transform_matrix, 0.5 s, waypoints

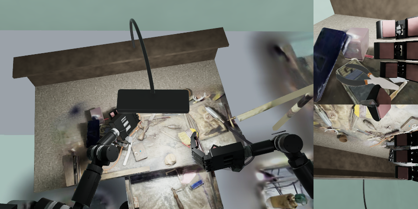R 420 -192 249, -2 42 -91, 36 85 39, 62, tips -26 91 162, -22 155 181, -26 177 156, -24 196 129. L 588 243 53, 0 -24 -97, -99 -13 3, 15, tips -21 -99 155, -33 -123 142, -40 -130 108, -40 -150 84. Camera 42 24 1452, 43 1 -90, 1 -100 -1
right matrix: -0.933 0.358 -0.024 0.420 0.315 0.849 0.424 -0.192 0.172 0.388 -0.906 0.249; gripper: 0.062; thumb: -0.026 0.091 0.162; index: -0.022 0.155 0.181; middle: -0.026 0.177 0.156; ring: -0.024 0.196 0.129
left matrix: 0.135 -0.991 0.004 0.588 -0.961 -0.132 -0.245 0.243 0.243 0.030 -0.970 0.053; gripper: 0.015; thumb: -0.021 -0.099 0.155; index: -0.033 -0.123 0.142; middle: -0.040 -0.130 0.108; ring: -0.040 -0.150 0.084

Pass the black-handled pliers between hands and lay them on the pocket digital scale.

right matrix: -0.934 0.358 -0.024 0.420 0.314 0.849 0.424 -0.192 0.172 0.388 -0.905 0.249; gripper: 0.061
left matrix: 0.133 -0.991 0.004 0.589 -0.961 -0.130 -0.244 0.244 0.242 0.029 -0.970 0.044; gripper: 0.014; thumb: -0.022 -0.099 0.155; index: -0.034 -0.123 0.142
